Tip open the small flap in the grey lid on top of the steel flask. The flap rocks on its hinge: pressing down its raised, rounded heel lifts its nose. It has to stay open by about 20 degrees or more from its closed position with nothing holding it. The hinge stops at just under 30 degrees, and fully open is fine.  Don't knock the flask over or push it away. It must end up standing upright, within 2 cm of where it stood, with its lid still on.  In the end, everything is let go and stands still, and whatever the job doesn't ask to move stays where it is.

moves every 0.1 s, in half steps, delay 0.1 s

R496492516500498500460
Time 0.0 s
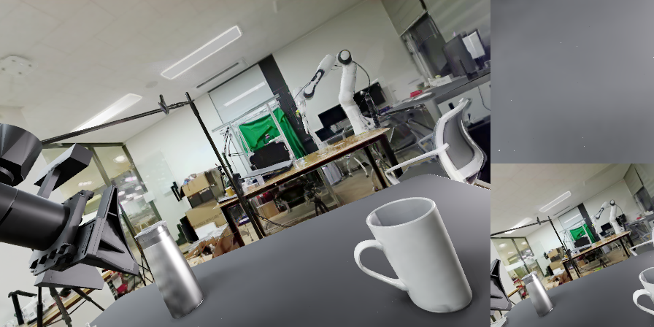C500 R442515338527568568594499465074

R489484530502496500460
R480474554502492500460
R474480570499490502461
R476492568495492503483
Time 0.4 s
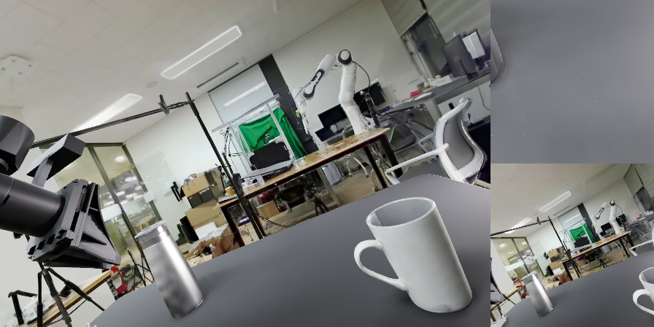C500 R440509344525564573595499469009

R475498566493492504500
R475498564491494504500
R473498566491494504500
R471502567491492504500
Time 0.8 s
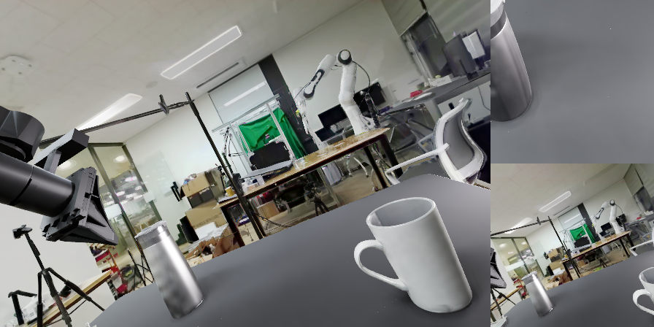C500 R436503357520561577597499476000

R471510565489492505500
R470514563486492503500
R467518568486492503500
R465520568486492503500
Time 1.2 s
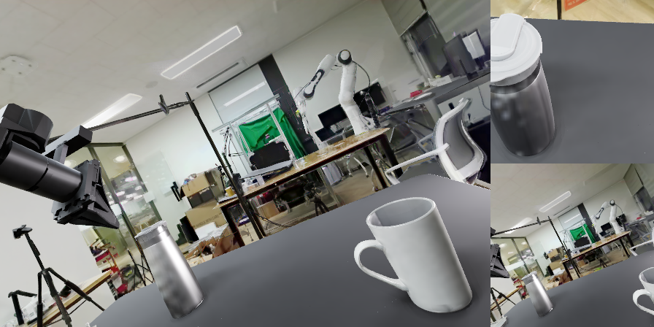C500 R432497370515559580598499482000

R467524566484492504500
R479534540483496504500
R481540531483496504500
R483544523483496504500
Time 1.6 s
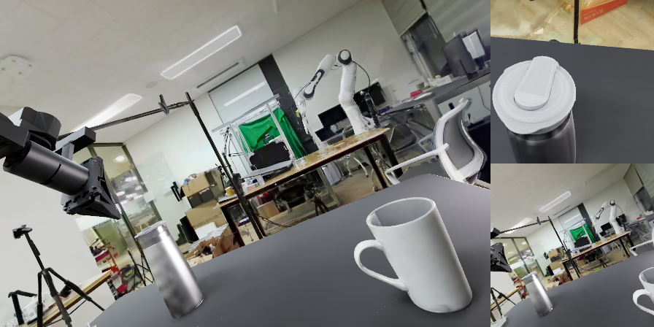C500 R427494382511557581599499487000

R481538530484494504500
R478542528484494504500
R481544523483496504500
R483546515482496502500
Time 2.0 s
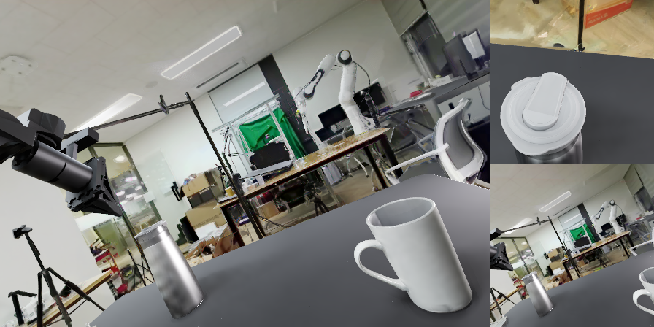C500 R426493387510557582599499488000

R484548512482496502500
R486550510482496502500
R486548512482496502500
R487548514483496504500
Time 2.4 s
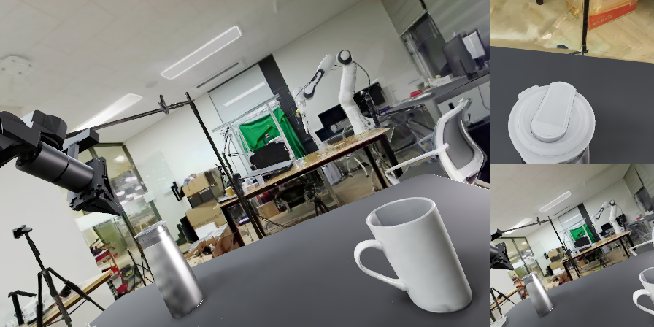C500 R425492390509556582599499490000

R488550509482496502500
R488552503482496502500
R487554497482496502500
R489552497483496504500
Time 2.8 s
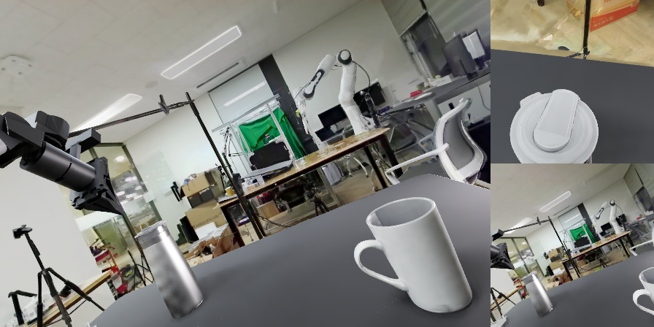C500 R424492392509556582600499490000

R489550499483496504500
R489550499483496504500
R491546498484498502500
R493532498488498503500
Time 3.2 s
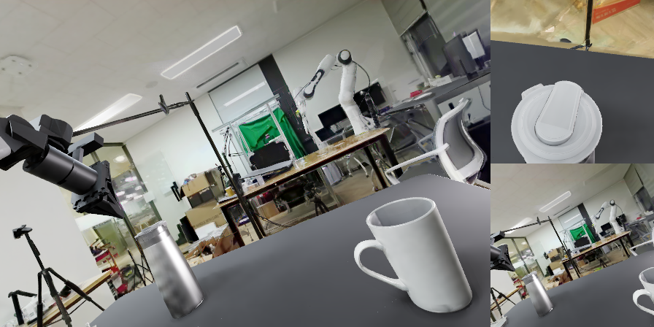C500 R424495392508560580600500491000

R495514497
hold
R500494500
R502494501
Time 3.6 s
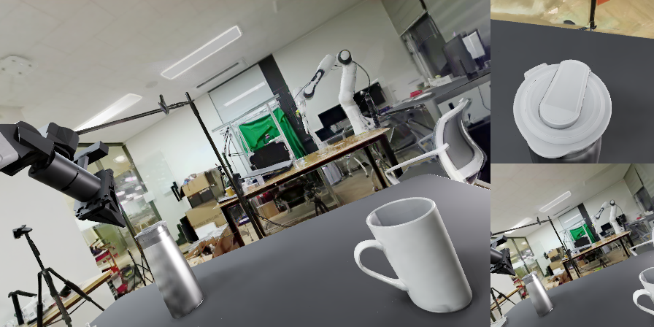C500 R423499391506564577600500492000

R502494501
R502494501
R502494501
R502494501
R502494501
R502494501
R502494501
R500494502
R500494502
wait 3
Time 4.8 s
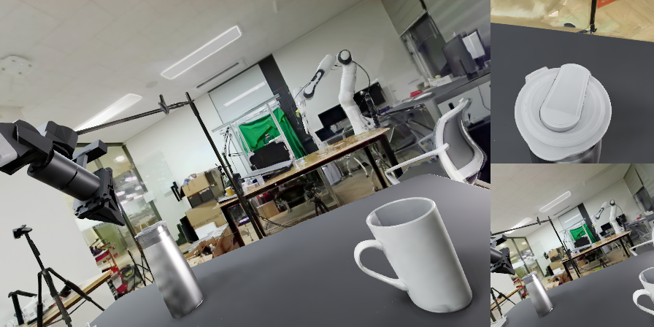C500 R423498391506563578600500492000

hold
R499502529508498500500
R498502558518496500500
R497504587527494502500
R495508604531494501500
R496512583525494500500
R497514573521494501500
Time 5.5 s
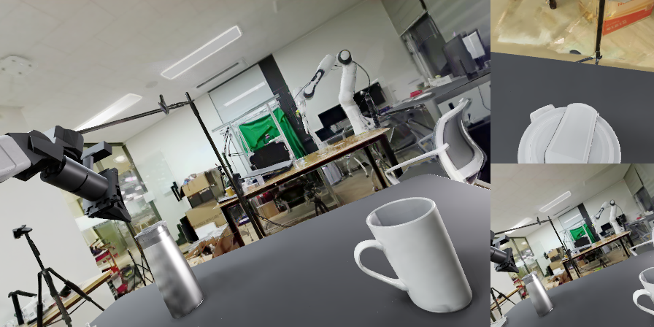C500 R422499401504555584600502494000

R496508567521494501500
R498512558516496500500
R497522548511496501500
R500520533506498500500
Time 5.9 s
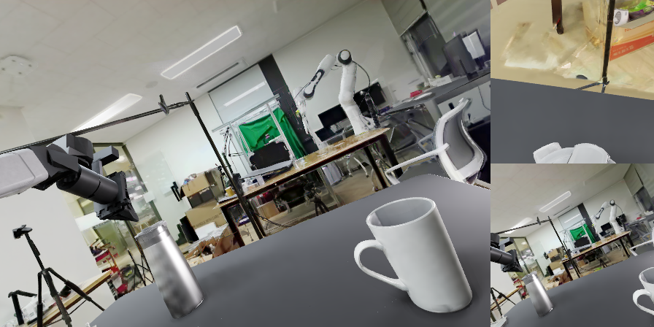C500 R422500410502548588600503496000

R499508521506498500500
R499498515506500499500
R499500511
R500504508
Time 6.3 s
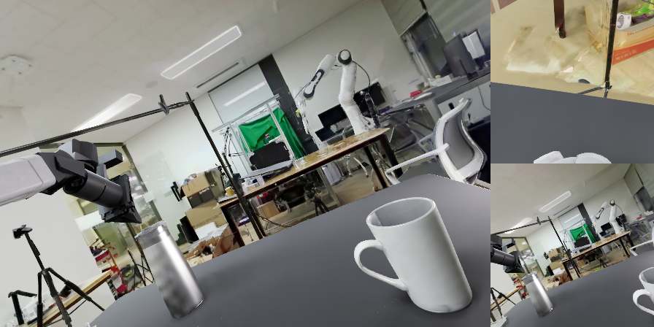C500 R422502412501546589600503497000

R502504508
R500516508500500500500
R500530506496500501500
R501542504490500500500
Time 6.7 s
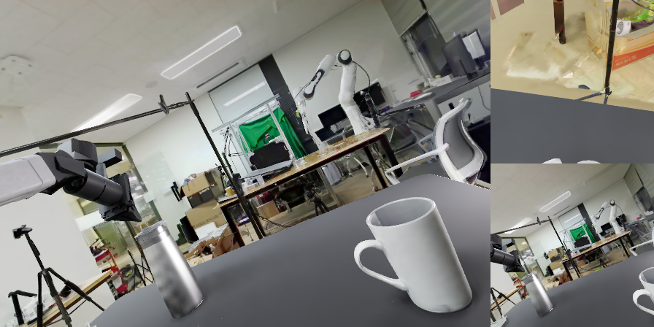C500 R422500413501544590600503497000

R500556502486500501500
R500566498482500500500
R500568492478500501500
R499570486476500502500
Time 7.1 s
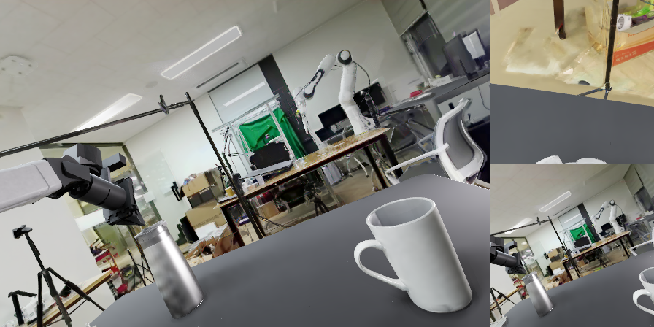C500 R422505414501546589600503497000

R497572480474500502500
R499574478472500503500
R498586474467500502500
R499572478474500502500
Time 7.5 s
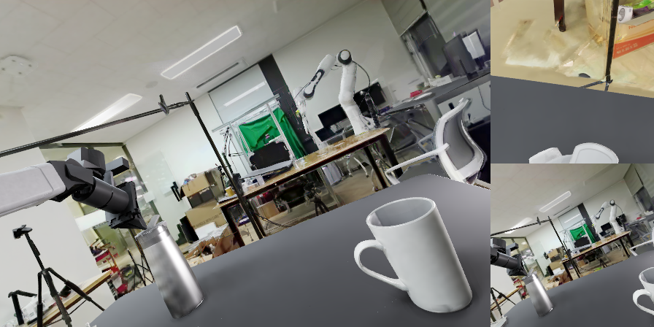C500 R422507414501548588600503497000

R498556482480500501500
R499528486488500501500
R500502492498500500500
R500474492506500499500
R498448492512500499500
R499428488518500498500
R498410482520500499500
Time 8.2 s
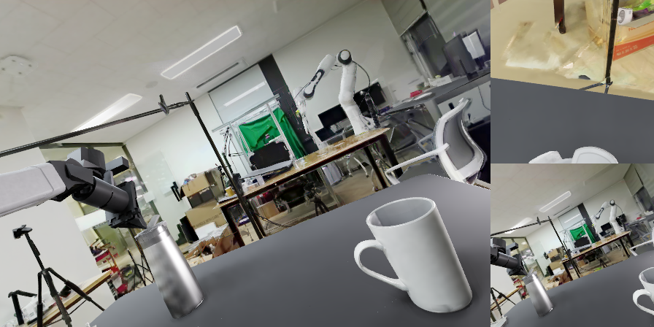C500 R422506415501547588600503497000

R498402466518500498500
R496396451514500499500
R494412427502500500540
R492436411490500500540
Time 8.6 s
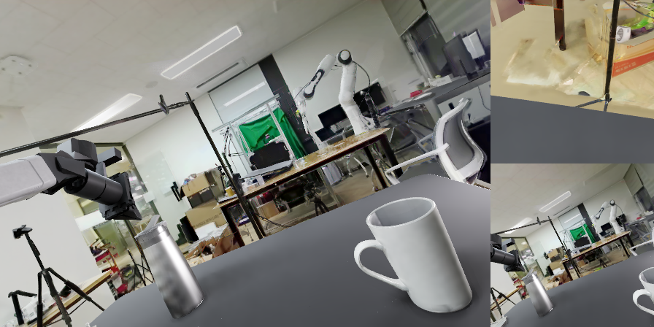C500 R422498413502541591600502497004

R492462418484500502540
R492486418478500501540
R493498421476500502528
R493498421476500502517
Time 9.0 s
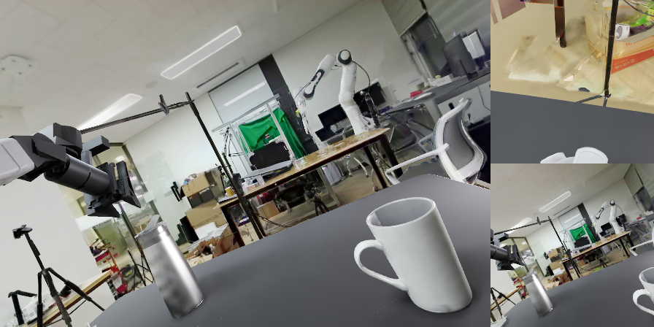C500 R421493406501545589600503497066

R493488423480500501500
R494478434488500501500
R495470437492500500500
R496472443492500500500
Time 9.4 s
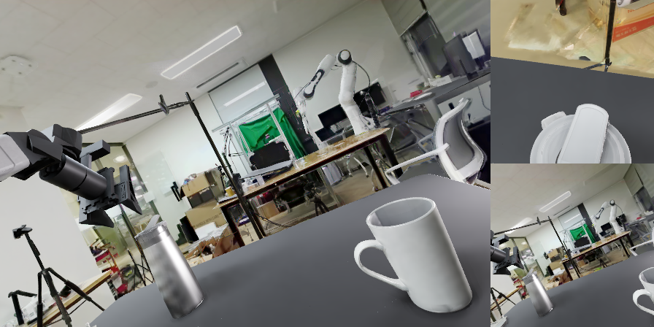C500 R421496400501553585600503497074

R494480444490500500500
R495490446488500501500
R495490446488500501500
R495486448490500500500
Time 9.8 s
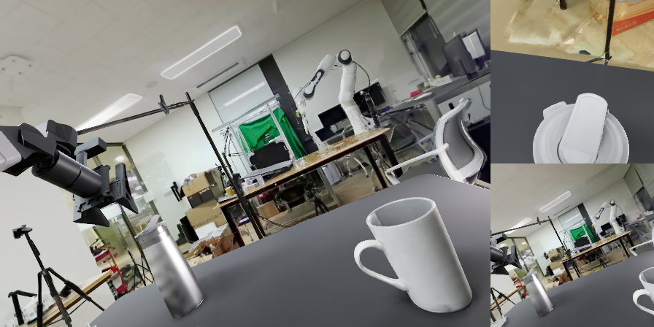C500 R420495397501556583600503497074

R496482451492500500500
R496480458
R497480462
R497478464
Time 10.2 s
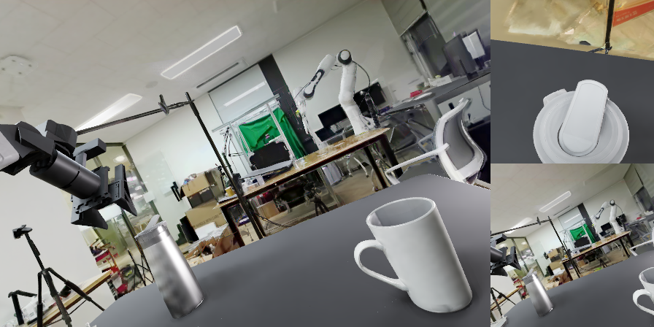C500 R420496395501558581600504497074

R498476466
R497478472
R499486480
R500500492
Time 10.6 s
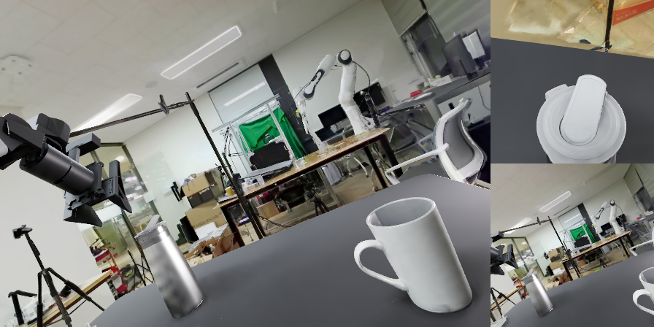C500 R420492391501558582600504497074

R500514500
R501520504
R501518504
R501516506
